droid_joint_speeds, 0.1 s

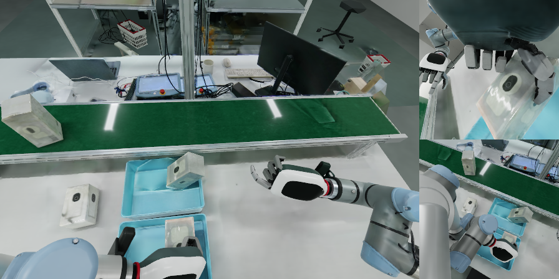R joints 40 -102 118 -146 -104 -175, 437 -204 225, 62 53 -58, -6 77 64, 88, tips 37 58 200, 44 163 206, 32 113 125, 3 132 143, -23 143 118. L joints 12 -136 -147 94 88 189, 164 75 192, 29 6 -96, 13 -99 -2, 82, tips -27 68 201, -33 164 208, -19 114 125, -3 124 104, 16 127 84. Camera 152 28 825, 55 -3 -83, 3 -100 6

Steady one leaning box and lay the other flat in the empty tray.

[0.00, 0.01, 0.00, -0.01, 0.00, 0.00, 0.00, 0.000, 0.000, 0.000, 0.000, 0.000, 0.000, 0.000, 0.000, 0.000, 0.000, 0.000, 0.000, 0.000, 0.000, 0.000, 0.00, 0.00, 0.00, 0.00, 0.00, 0.00, 0.63, 0.000, 0.000, 0.000, 0.000, 0.000, 0.000, 0.000, 0.000, 0.000, 0.000, 0.000, 0.000, 0.000, 0.000, 0.000]
